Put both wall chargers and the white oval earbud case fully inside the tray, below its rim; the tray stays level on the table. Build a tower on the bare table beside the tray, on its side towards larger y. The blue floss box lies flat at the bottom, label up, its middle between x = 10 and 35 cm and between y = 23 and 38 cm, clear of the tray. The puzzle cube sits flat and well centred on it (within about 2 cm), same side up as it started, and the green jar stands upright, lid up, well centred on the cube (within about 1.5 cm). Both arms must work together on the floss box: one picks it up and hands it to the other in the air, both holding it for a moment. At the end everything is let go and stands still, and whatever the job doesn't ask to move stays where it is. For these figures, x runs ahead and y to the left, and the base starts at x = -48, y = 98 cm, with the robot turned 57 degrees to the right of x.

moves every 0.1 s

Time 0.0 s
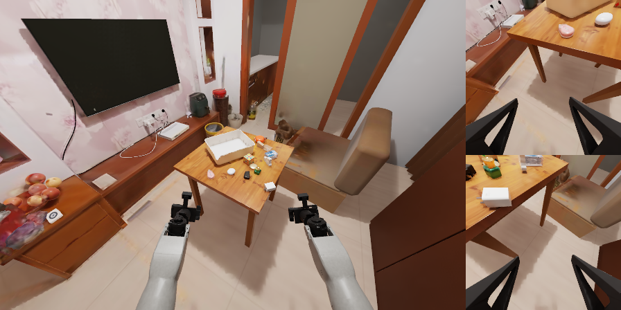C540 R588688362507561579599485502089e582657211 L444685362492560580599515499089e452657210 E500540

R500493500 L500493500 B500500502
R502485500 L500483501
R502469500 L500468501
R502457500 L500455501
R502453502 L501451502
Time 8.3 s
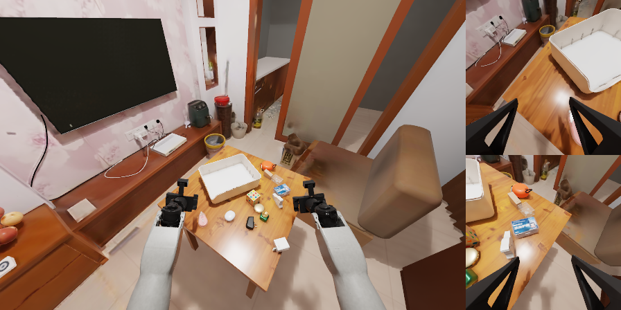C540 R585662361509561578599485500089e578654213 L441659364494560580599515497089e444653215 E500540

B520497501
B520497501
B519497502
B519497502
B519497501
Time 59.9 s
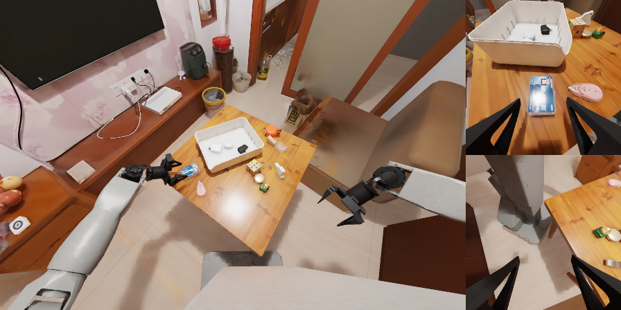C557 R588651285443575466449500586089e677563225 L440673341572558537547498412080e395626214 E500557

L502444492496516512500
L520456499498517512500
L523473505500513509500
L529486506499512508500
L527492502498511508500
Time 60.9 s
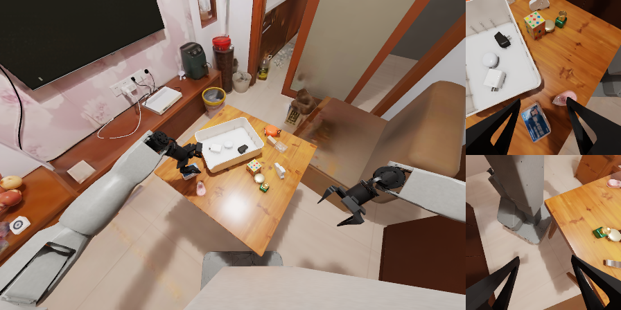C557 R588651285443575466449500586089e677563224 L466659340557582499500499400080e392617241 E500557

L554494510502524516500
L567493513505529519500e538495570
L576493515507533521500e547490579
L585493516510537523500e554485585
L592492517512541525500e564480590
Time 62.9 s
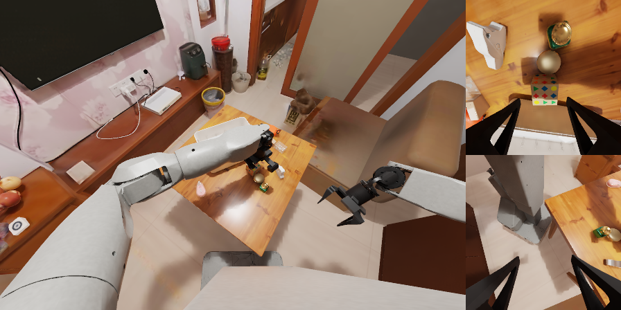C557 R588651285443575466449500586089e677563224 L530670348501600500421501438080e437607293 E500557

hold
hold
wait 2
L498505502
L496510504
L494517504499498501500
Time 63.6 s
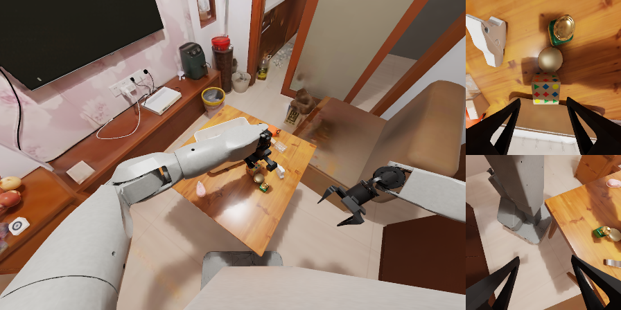C557 R588651285443575466449500586089e677563224 L529671350501600501422501438080e436607293 E500557

L495520502
L497520500e501500500
L499517498e501499501
L501512498
L502506502
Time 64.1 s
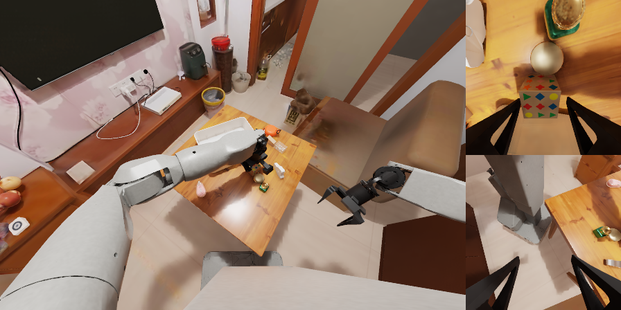C557 R588651285443575466449500586089e677563224 L526680350500600499423499437080e436608292 E500557

L503506501
L503507499
L502508499
L502507498
L502507498
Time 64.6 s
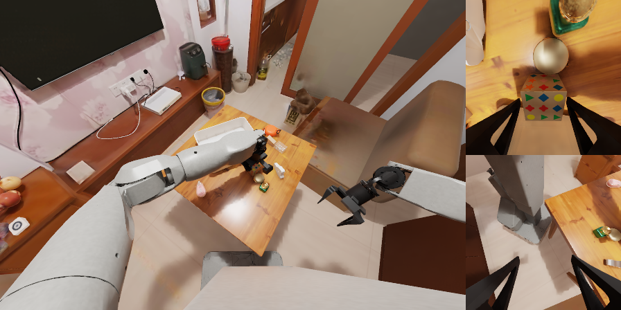C557 R588651285443575466449500586089e677563224 L527681352500600500423500436080e437609292 E500557

L502506497
L502504498500500500460
L502503497500500500460
L501502497500500500460
L501502498500500500460
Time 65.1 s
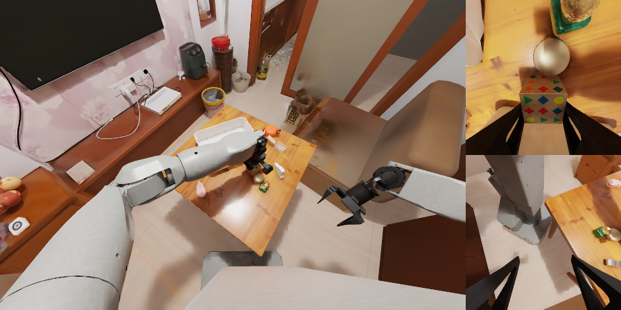C557 R588651285443575466449500586089e677563224 L527682352500600500423501436055e437609292 E500557

L501502498500500500460
L501502498500500500460
L501502498
L501502498
L501502498
L501502499e500497502
L500502498e500497502
L501501499
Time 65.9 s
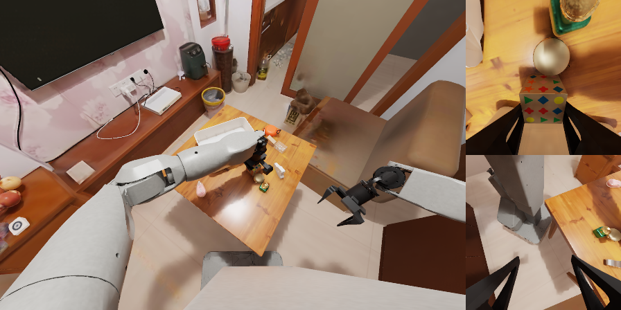C557 R588651285443575466449500586089e677563224 L527682352500600501422501437055e437609293 E500557

hold
hold
L500494499
L500487499
L499472501
L499455504
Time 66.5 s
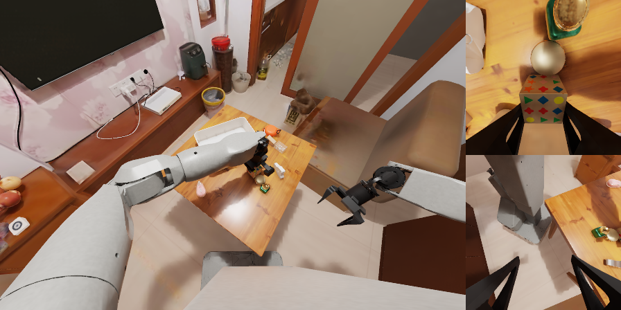C557 R588651285443575466449500586089e677563224 L528679348500600498422499437055e436607293 E500557

L492440508
L487429512
L466441510e463464509
L449456507e451464501
L432475506
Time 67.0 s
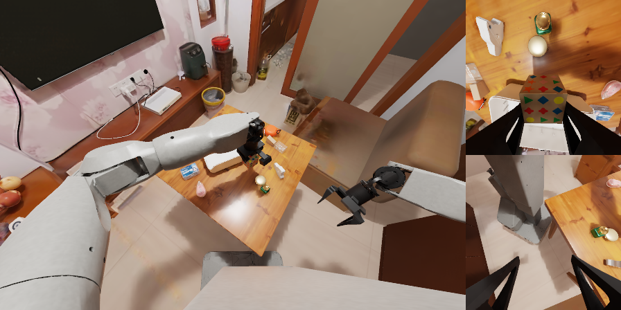C557 R588651285443575466449500586089e677563224 L517655348502600500422501437055e422595295 E500557

L427486506
L429493502
L431495501
L433494500e453478475
L432493501e455477473
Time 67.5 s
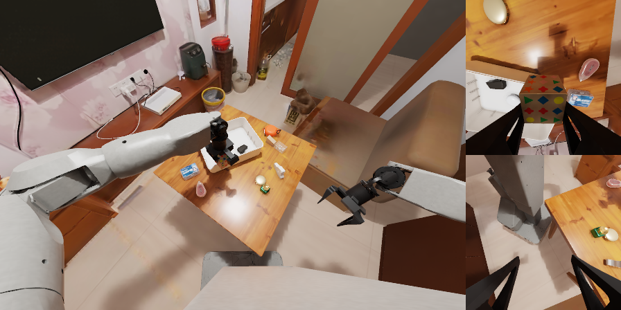C557 R588651285443575466449500586089e677563224 L484655347501600499423500437055e398589283 E500557

L429492502
L430490504
L432496502
L433503500
L445518500
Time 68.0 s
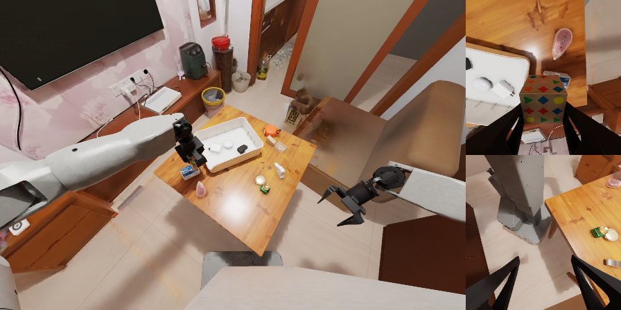C557 R588651285443575466449500586089e677563224 L454656346501600501423501437055e382582268 E500557

L456532500
L475536501
L491533499
L499521502
L503511504
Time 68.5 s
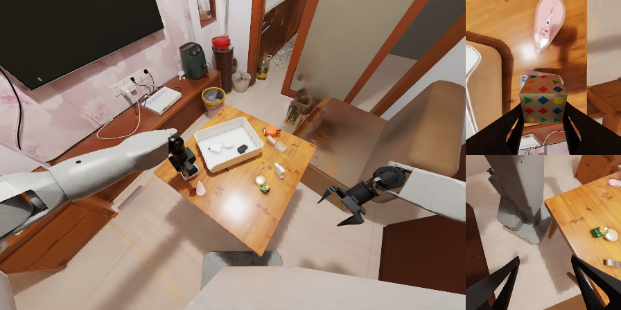C557 R588651285443575466449500586089e677563224 L444674344500600499423500436055e380585264 E500557

L501502506
L500499506
L499497506
L499496506
L499496505
L499496505
L499496504
L499497503
L499499501
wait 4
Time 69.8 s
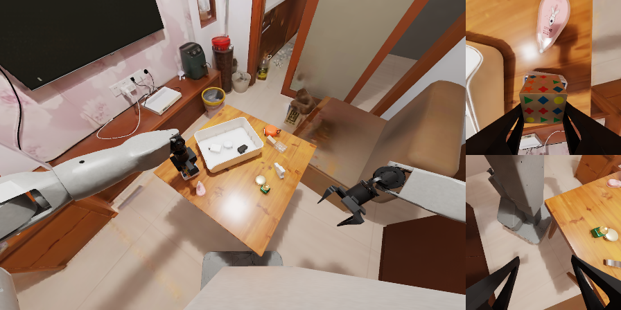C557 R588651285443575466449500586089e677563224 L445674345500600500423500436055e381586264 E500557

hold
hold
L500500500500500500523
L500500501500500500523
L500500500500500500521
hold
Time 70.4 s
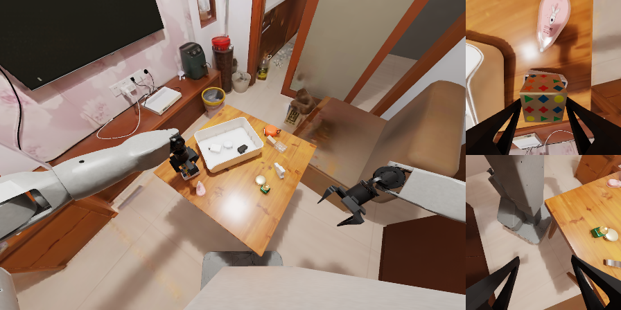C557 R588651285443575466449500586089e677563225 L445674346500600500423500436076e381585264 E500557

hold
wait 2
R495503505499503500500 L500494500
R490506510499506501500 L500488500
R480511519499514502496 L495475499
R471516526499521503500 L491465498
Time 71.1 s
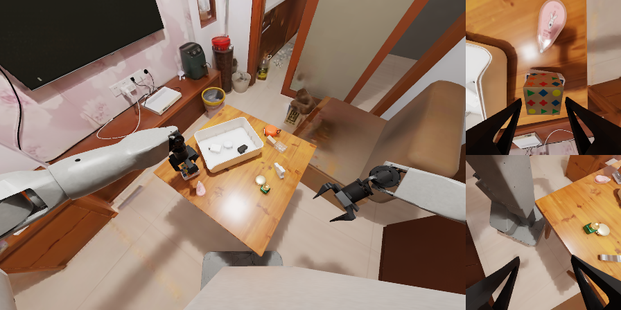C557 R583653291437573474462500592087e676566226 L445669345500600500423500437076e379583263 E500557

R467519527498527504491 L469467493
R466520528498530505494 L452474488
R467520527498531506492 L440486482
R467521527499532506495 L437493480
R466522526499530505492 L439496479
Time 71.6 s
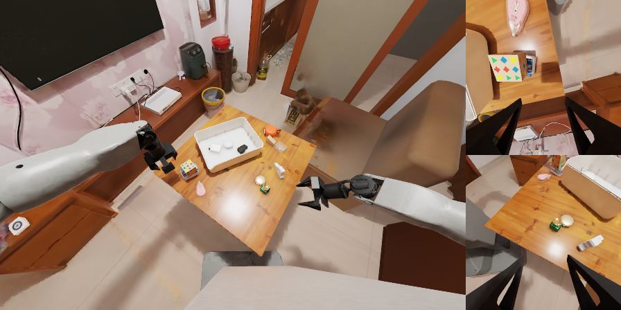C557 R568662308427567515518498598073e673576229 L422658340501600501423501437076e369573250 E500557

R464523524499528505495 L439498478
R463521520500521505495 L444499479
R465520516500515504500 L447500480
R475516510499507502500e484534504 L456500483
R484514507e487525502 L462500485
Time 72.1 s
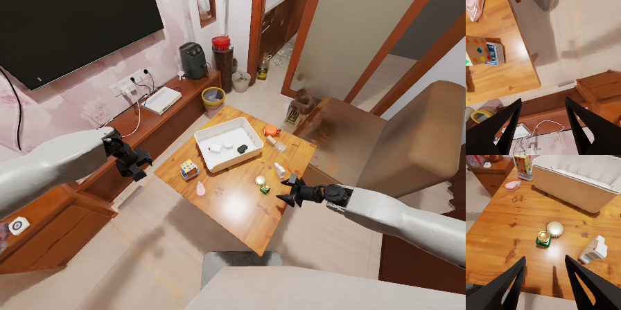C557 R553671316430562535545500589068e666592232 L400657331501600501422501437076e363566235 E500557

R492509501 L473501489
R499504501 L481501492
L490502495
L496502497
L500502498
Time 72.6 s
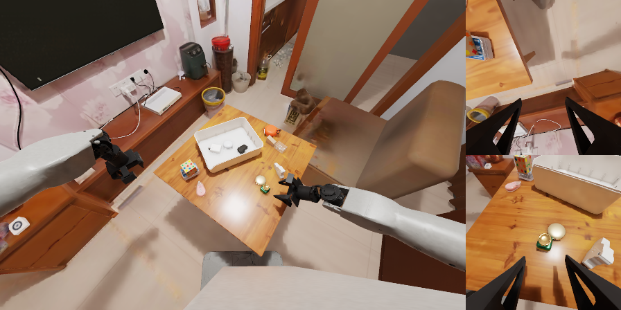C557 R551672317430562535545501589068e665595232 L393656329500600501423501436076e361564231 E500557

L500503498
L500502498
hold
hold
hold
R497504501500502500500
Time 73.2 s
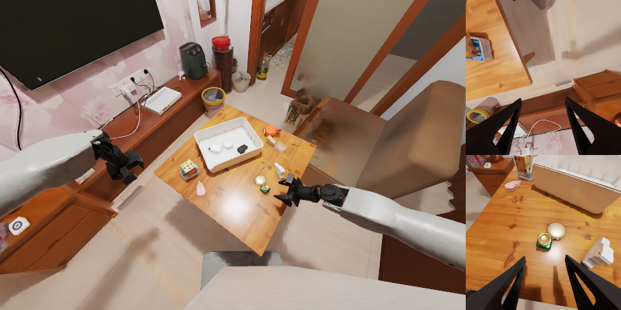C557 R552672317430563535545500589068e664596232 L393657328500600501423501436076e361564231 E500557

R494506503500505500500
R490510504500510500500
R483512502500512501500
R481513500499512502500
R482512500499513502500
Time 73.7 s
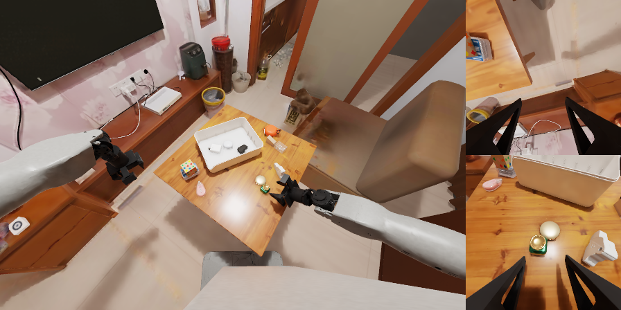C557 R549678320440563549562498579068e661602231 L393657328500600501423501436076e361564231 E500557

R484511501499512501500
R484510501499510501500
R485508504500506502500
R487507504500503502500
R492506505
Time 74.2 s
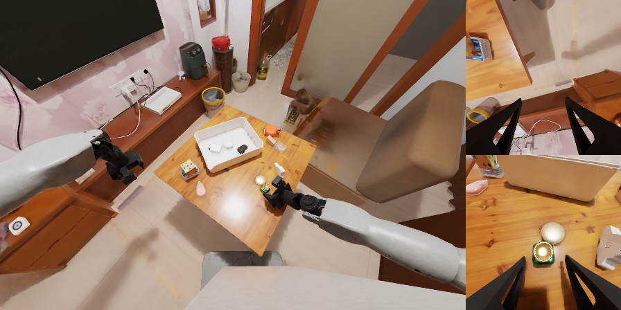C557 R543683321446563555571499571068e655610231 L393657328500600501423501436076e361564231 E500557

R494504503
R494503503
R493503504
R493503505
R494502504
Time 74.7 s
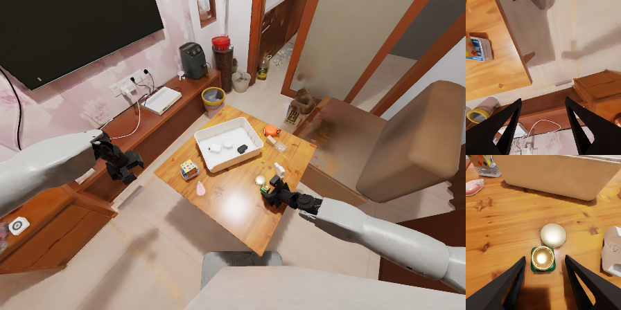C557 R542685323446563556571499570068e653612232 L393657328500600501423501436076e361564231 E500557

R495502503
R496501502500501500460
R497500501500501500460
R497499500500500501460
R498499500500500501461
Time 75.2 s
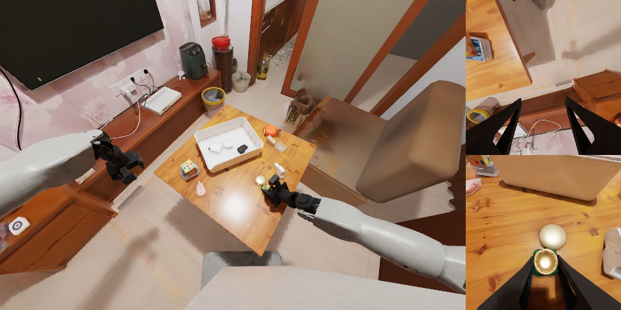C557 R541685323447563556572499570040e652613232 L393657328500600501423501436076e361564231 E500557

R498499500500500501461
R498499500500500501461
R498499500
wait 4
R502498498
R506495496
R506486496
R505479497
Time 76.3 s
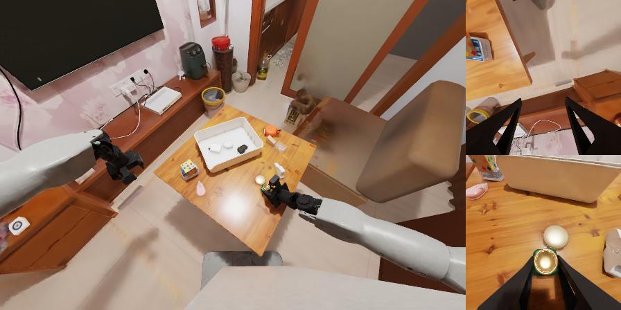C557 R540682321445562556571501570040e653612232 L393657328500600501423501436076e361564231 E500557

R504462501
R502448502501499499490
R486444508501497499490
R472449512501497499490
R456467514501497500490e473528520
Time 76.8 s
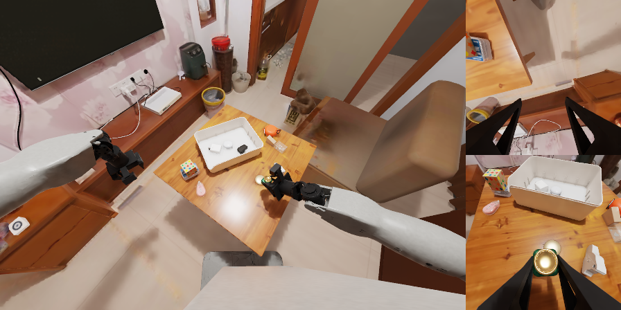C557 R536661324446564554570499572040e654609236 L393657328500600501423501436076e361564231 E500557

R461482508501497502490e475527513
R454491508500497501490
R447497510500497500490
R438496517501496500490
R428490520502495501490e444531539
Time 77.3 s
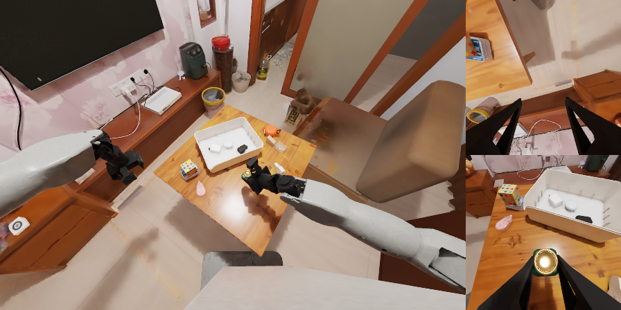C557 R513659328442564550566500575040e638622246 L393657328500600501423501436076e361564231 E500557

R428491521501495500490e442526541
R428492522501495500490e440521543
R427493523501495500490e439516543
R425492522502495500490e437511543
R423492520501495500490e436507542
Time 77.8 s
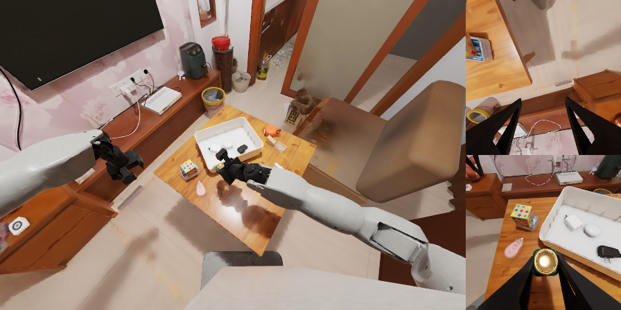C557 R484657336438563547560500580040e614630262 L393657328500600501423501436076e361564231 E500557

R423491521501496500490e435503541
R424491522501496500490e435498539
R427494520501496500490e437495535
R430497518501496500490e439493531
R443502514501497501490e450493523
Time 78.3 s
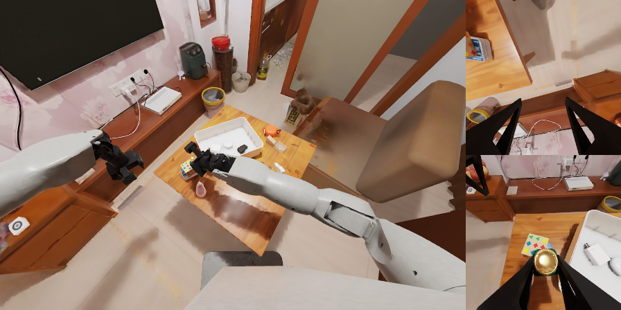C557 R453657344436563543556500583040e588630276 L393657328500600501423501436076e361564231 E500557

R457506511
R479510506
R495513504
R503512504
R503509502e504495506
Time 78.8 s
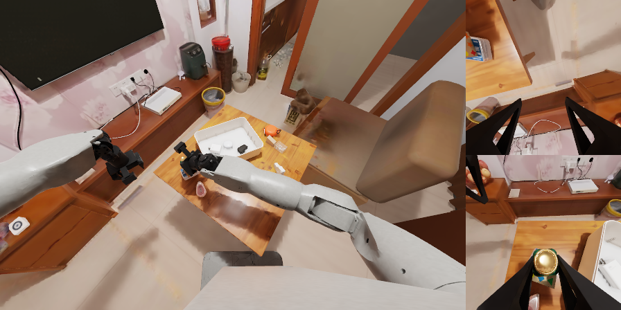C557 R444661346435562543555500584040e579629279 L393657328500600501423501436076e361564231 E500557

R502504501e504495506
R503500502
R504497506
R503498505
R503499503
